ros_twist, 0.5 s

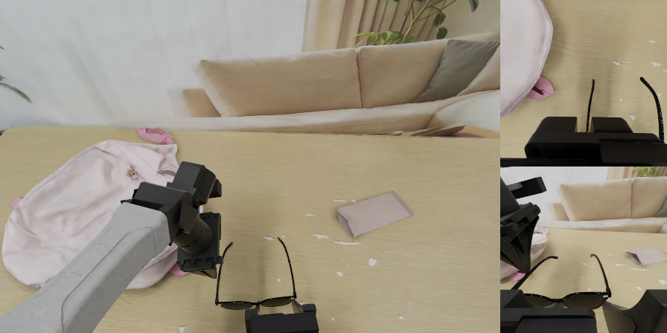R 308 -46 65, 98 7 -20, 7 -100 -2, 59. L 360 71 96, 21 -17 -96, -1 -99 17, 0. Camera 91 -38 700, 67 5 -74, 0 -100 -6

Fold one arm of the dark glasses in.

right_twist: {linear: {x: 0.000, y: 0.000, z: 0.000}, angular: {x: 0.00, y: 0.01, z: 0.00}}
right_gripper: {position: 0.046}
left_twist: {linear: {x: -0.020, y: -0.099, z: 0.013}, angular: {x: -0.01, y: 0.00, z: 0.00}}
left_gripper: {position: 0.000}
